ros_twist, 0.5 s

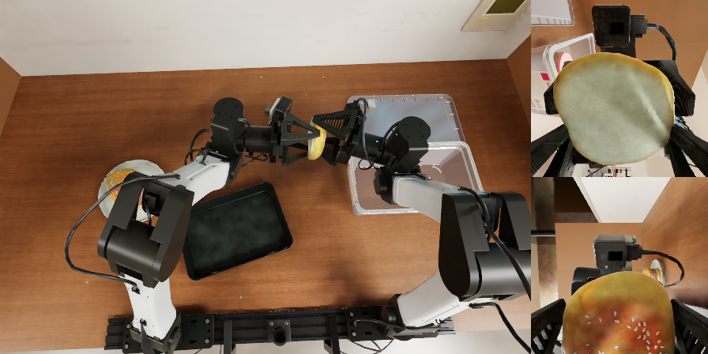R 397 -97 211, 37 93 1, -1 1 -100, 91. L 370 -85 211, -11 -99 0, 1 -1 100, 79. Camera 67 26 789, 37 -1 -93, -5 -100 -1

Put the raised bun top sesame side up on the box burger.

right_twist: {linear: {x: 0.002, y: 0.000, z: 0.003}, angular: {x: 0.00, y: 0.00, z: 0.00}}
right_gripper: {position: 0.081}
left_twist: {linear: {x: 0.000, y: 0.000, z: 0.000}, angular: {x: 0.00, y: 0.00, z: 0.00}}
left_gripper: {position: 0.078}
